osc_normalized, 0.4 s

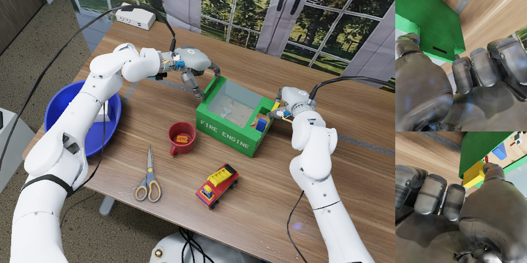R 694 -20 144, 6 19 -98, -98 20 -2, 36, tips -59 -139 234, -55 -185 235, -23 -142 136, -2 -144 133, 17 -151 126. L 692 202 154, -1 -17 -98, 98 -18 2, 68, tips -86 126 221, -89 208 222, -45 148 126, -24 150 123, -4 157 116. Camera 111 14 1034, 43 16 -89, 35 -94 0

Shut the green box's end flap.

[-0.015, -0.113, 0.286, 0.001, -0.008, 0.002, -0.14, -0.023, 0.044, 0.005, -0.018, -0.049, 0.006, 0.000, 0.000, 0.000, 0.000, 0.000, 0.000, 0.000, 0.000, 0.000, -0.012, 0.044, 0.282, -0.002, -0.006, 0.014, -0.81, -0.018, -0.050, -0.005, -0.019, 0.043, -0.008, 0.000, 0.000, 0.000, 0.000, 0.000, 0.000, 0.000, 0.000, 0.000]
